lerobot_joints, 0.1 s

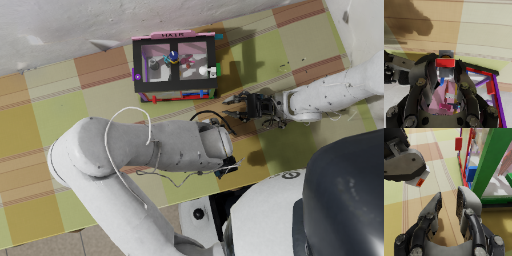R joints 0 -76 -70 -88 -3 6 -59, 337 42 93, 22 96 -17, 97 -23 0, 23. L joints -23 -66 50 -126 87 -36 -28, 283 109 110, 22 -10 -97, -8 99 -12, 23. Camera 209 171 1185, 8 -1 -100, -25 -97 -1
{"right_j1.pos": 0.3, "right_j2.pos": -76.5, "right_j3.pos": -69.8, "right_j4.pos": -88.1, "right_j5.pos": -2.8, "right_j6.pos": 5.7, "right_j7.pos": -58.8, "right_grip.pos": 19, "left_j1.pos": -23.4, "left_j2.pos": -66.1, "left_j3.pos": 49.9, "left_j4.pos": -126.5, "left_j5.pos": 86.7, "left_j6.pos": -36.1, "left_j7.pos": -28.5, "left_grip.pos": 19}

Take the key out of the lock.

{"right_j1.pos": 0.3, "right_j2.pos": -76.5, "right_j3.pos": -69.8, "right_j4.pos": -88.1, "right_j5.pos": -2.8, "right_j6.pos": 5.7, "right_j7.pos": -58.8, "right_grip.pos": 18, "left_j1.pos": -22.8, "left_j2.pos": -68.1, "left_j3.pos": 51.6, "left_j4.pos": -130.0, "left_j5.pos": 89.0, "left_j6.pos": -36.2, "left_j7.pos": -41.7, "left_grip.pos": 0}
